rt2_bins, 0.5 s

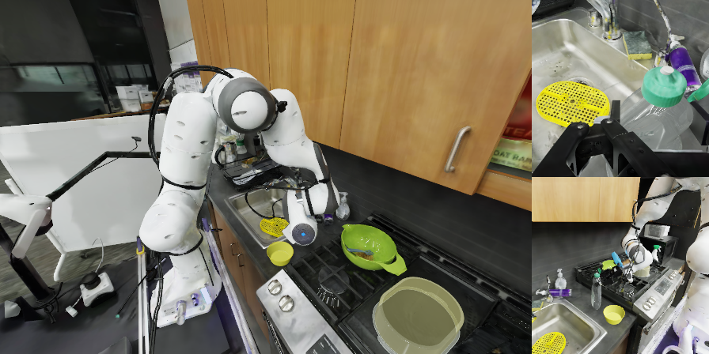R 500 85 153, 56 68 -47, 77 -64 -1, 65. Camera 3 -529 763, 40 79 -46, 88 -47 -5

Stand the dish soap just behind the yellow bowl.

0 119 128 120 128 128 131 185
